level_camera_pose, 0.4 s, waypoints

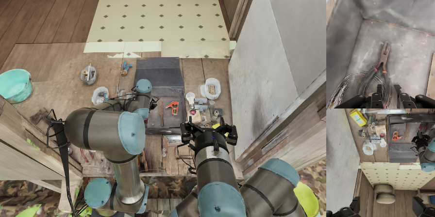R 124 520 291, 10 50 86, -100 5 8, 87. L -113 1047 647, -4 99 14, 97 0 24, 23. Camera 1086, -1 84 54, 100 1 0
R531630323510550586400505508087 L472762412496599514597500524023

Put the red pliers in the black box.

L468739405496599513596500528022
